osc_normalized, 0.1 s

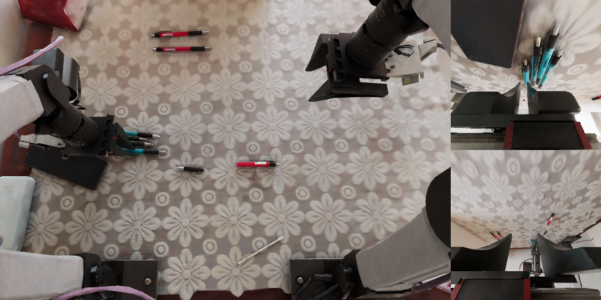R 350 -171 136, -2 12 -99, -100 0 2, 60. L 253 205 22, -7 -14 -99, 100 -8 -6, 14. Camera 85 -1 609, 28 -1 -96, -1 -100 0

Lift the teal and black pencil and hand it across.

[0.000, 0.000, 0.000, 0.000, 0.000, 0.000, -0.39, 0.000, 0.000, 0.000, 0.000, 0.000, 0.000, 0.69]
